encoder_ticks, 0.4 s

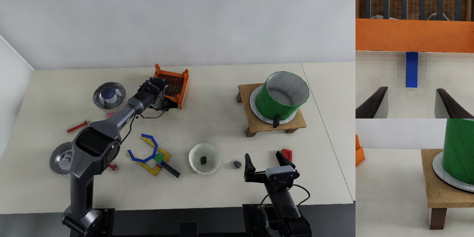R joints 5 2 -2 1 20 -1, 178 -287 187, 96 6 -28, 6 -100 -1, 100. L joints -29 126 -96 6 46 -19, 451 66 78, 33 -9 -94, -25 -97 0, 37. Camera -1 -2 857, 44 0 -90, -2 -100 -1
2101,2076,2030,2062,2279,2042,100,1721,3479,953,2114,2568,1837,37

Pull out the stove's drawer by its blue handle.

2101,2076,2030,2062,2279,2042,100,1727,3548,933,2123,2515,1830,36
